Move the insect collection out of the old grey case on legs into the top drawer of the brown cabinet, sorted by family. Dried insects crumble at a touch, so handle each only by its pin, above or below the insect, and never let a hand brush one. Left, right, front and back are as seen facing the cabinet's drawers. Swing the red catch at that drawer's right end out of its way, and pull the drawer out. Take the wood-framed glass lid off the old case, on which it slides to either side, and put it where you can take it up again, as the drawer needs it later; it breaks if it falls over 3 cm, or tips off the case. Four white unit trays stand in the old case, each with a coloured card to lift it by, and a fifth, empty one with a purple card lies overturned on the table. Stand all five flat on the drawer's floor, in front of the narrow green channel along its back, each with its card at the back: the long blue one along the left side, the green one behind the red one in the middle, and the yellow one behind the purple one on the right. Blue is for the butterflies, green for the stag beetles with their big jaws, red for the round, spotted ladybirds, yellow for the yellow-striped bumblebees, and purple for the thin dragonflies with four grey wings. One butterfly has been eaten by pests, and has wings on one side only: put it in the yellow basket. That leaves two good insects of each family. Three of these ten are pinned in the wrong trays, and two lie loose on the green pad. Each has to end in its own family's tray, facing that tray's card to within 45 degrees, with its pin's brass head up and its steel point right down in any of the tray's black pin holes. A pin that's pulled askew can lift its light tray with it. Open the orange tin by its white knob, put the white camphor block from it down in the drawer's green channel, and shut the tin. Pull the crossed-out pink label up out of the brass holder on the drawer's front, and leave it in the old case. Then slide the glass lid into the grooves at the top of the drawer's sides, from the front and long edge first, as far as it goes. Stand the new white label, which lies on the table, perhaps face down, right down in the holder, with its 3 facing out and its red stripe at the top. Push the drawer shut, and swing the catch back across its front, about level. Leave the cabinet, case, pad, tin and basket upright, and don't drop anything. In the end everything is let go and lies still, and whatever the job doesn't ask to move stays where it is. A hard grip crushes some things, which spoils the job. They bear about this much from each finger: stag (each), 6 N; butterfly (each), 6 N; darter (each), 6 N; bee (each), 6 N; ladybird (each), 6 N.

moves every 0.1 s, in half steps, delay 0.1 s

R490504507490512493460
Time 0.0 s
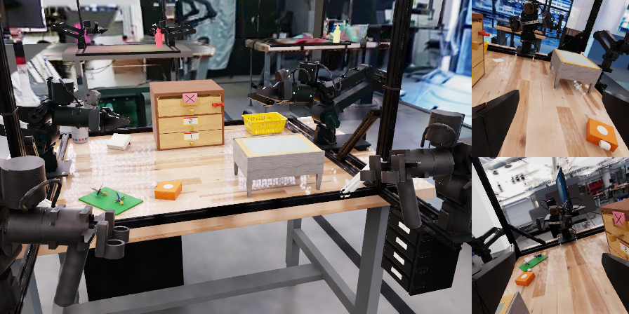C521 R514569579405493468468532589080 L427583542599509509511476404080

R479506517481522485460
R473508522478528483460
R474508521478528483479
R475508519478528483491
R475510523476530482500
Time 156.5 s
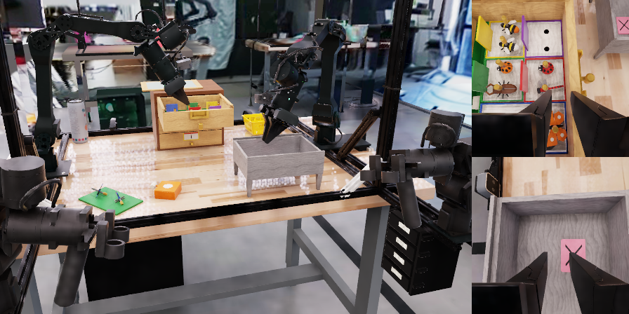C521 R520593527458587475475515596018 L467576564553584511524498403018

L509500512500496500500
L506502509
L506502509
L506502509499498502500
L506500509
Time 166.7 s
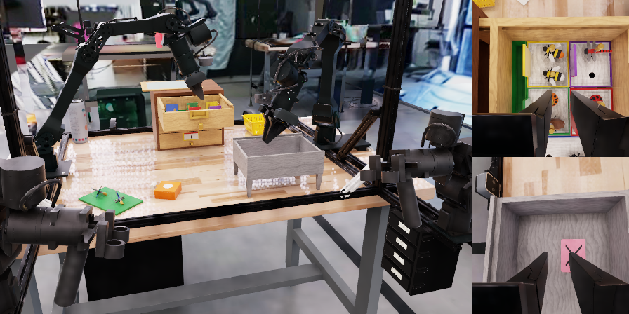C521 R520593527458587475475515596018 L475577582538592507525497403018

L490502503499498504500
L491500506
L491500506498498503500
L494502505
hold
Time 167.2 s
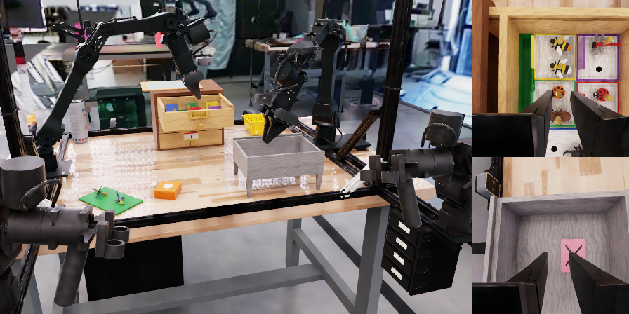C521 R520593527458587475475515596018 L473577584535593508527498404018

hold
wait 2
L501512498
L503518500
L503522500
L503512500
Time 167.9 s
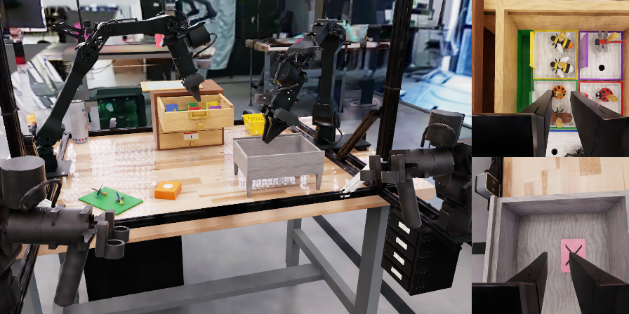C521 R520593527458587475475515596018 L473580584534594507527497404018

L500510500
L500510500
L500512500
L500510500
L500510500
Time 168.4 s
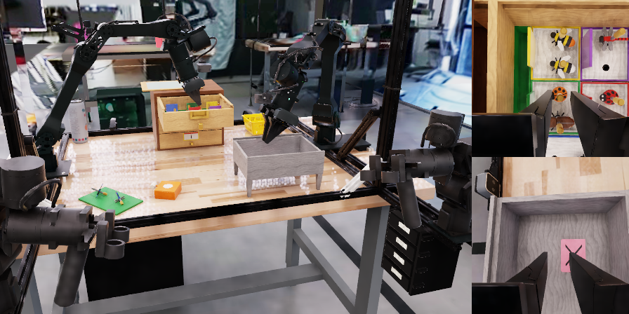C521 R520593527458587475475515596018 L473582584534594507527497404018

L500508500
L500504500500500500490
L500502500500500500490
L498500499500500500494
hold
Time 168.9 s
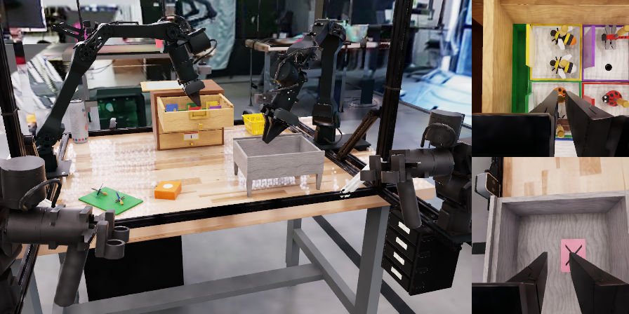C521 R520593527458587475475515596018 L473583584535594507527497404007

hold
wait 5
L500488500
L500478500
L500462500502500497500
L497450500503500492500
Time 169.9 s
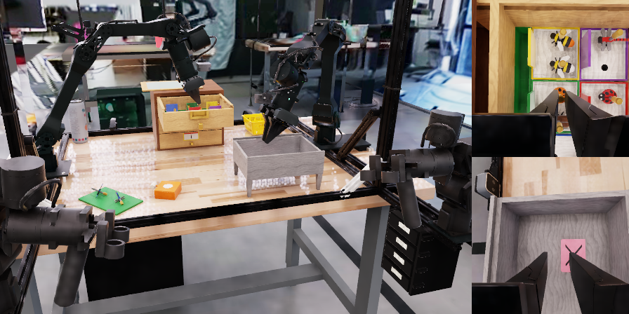C521 R520593527458587475475515596018 L473579584535593508527498404007

L494448485503504492500
L492446471502508494500
L489470449500516500500
L484490438498522506500
L488504443497520508500
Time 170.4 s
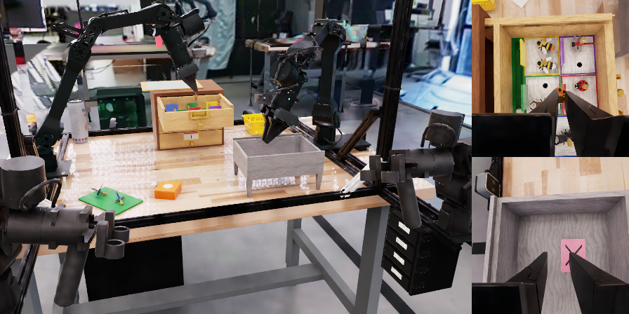C521 R520593527458587475475515596018 L471570577539592506520498402007

L490510457498514506500
L493516467499510504500
L495520474500510503500
L498518486
L498518496
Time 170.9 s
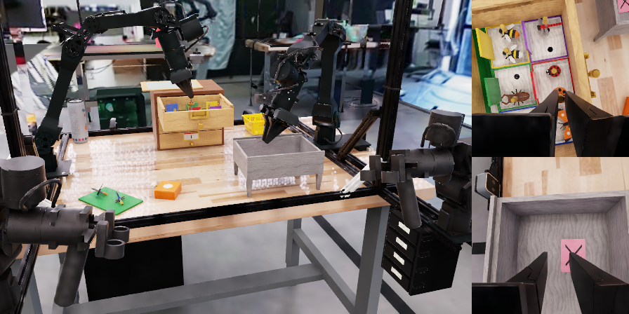C521 R520593527458587475475515596018 L469573567535594501509497400007

L500516500
L499514502
L499512502
L500510500
L502510501
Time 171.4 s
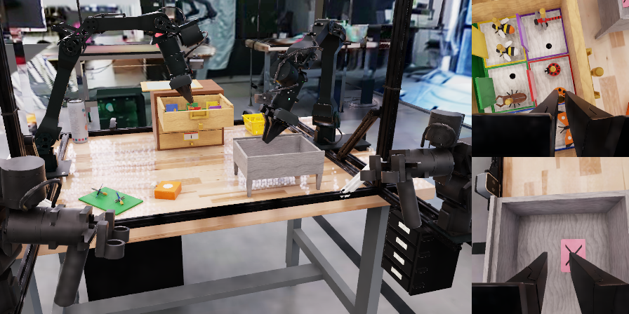C521 R520593527458587475475515596018 L469577567535594501508497400007

L500510500
L500508500
L500504500
hold
hold
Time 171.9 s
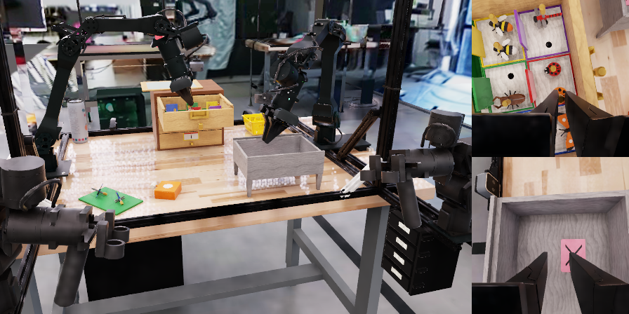C521 R520593527458587475475515596018 L469578567535594501508497400007

hold
L500504500
L503508500
L502506501
L500504500
L500504500
L500508500
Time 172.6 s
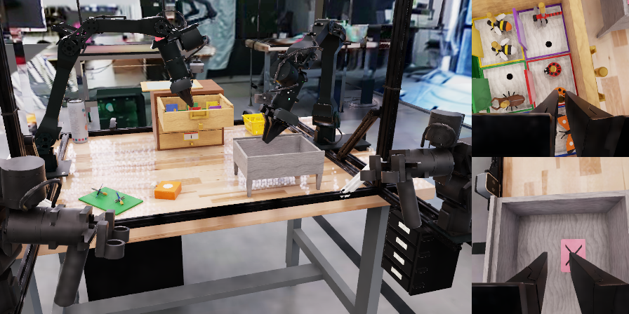C521 R520593527458587475475515596018 L469579567535594500508497400007

L500508500
L500510500
L500510500
L500508500
L500504500
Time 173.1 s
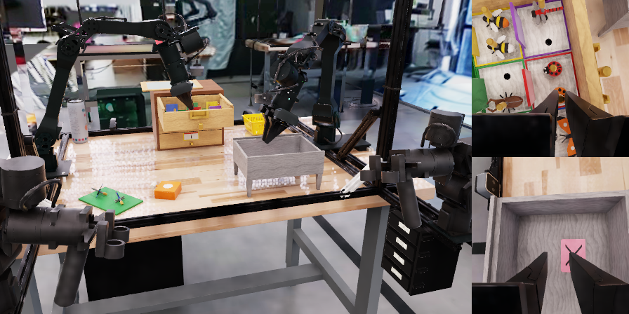C521 R520593527458587475475515596018 L469582567535594500508497400007

hold
hold
hold
L500504500
L500508500
L500506500499500502511
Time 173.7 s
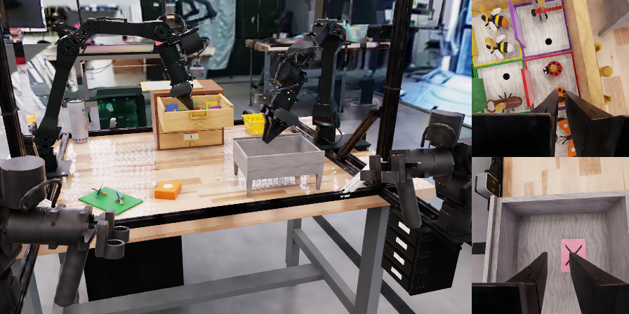C521 R520593527458587475475515596018 L469582567535594501508497400007

L500502500499500502511
L500500500500500500508
hold
hold
hold
